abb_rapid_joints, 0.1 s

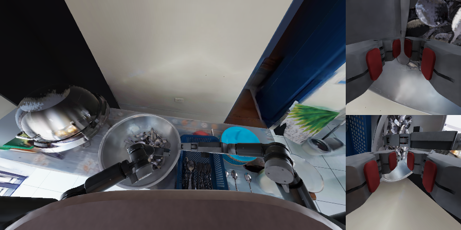R joints -102 92 -134 134 12 -80 37, 363 -48 253, 31 73 -62, -19 68 71, 29. L joints -91 -111 150 -74 20 72 126, 410 58 58, 33 -23 -92, 21 96 -17, 18. Torso joints 227. Base. Head 0 50. Camera 78 0 892, 63 0 -77, 0 -100 0
T_ROB_R: MoveAbsJ [-101.8,92.4,-133.6,133.6,12.4,-79.5,36.8], vmax, fine, tool0;
T_ROB_R: g_MoveTo 28.6;
T_ROB_L: MoveAbsJ [-91.5,-110.6,149.9,-74.3,19.6,72.0,125.9], vmax, fine, tool0;
T_ROB_L: g_MoveTo 17.8;
Set_torso [227.1];
Set_base [0.0,0.0,0.0];
Set_head [0.0,50.3];

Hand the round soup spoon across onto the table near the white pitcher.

T_ROB_R: g_MoveTo 32.0;
T_ROB_L: MoveAbsJ [-91.6,-110.6,149.8,-73.8,19.6,71.6,125.9], vmax, fine, tool0;
T_ROB_L: g_MoveTo 21.2;
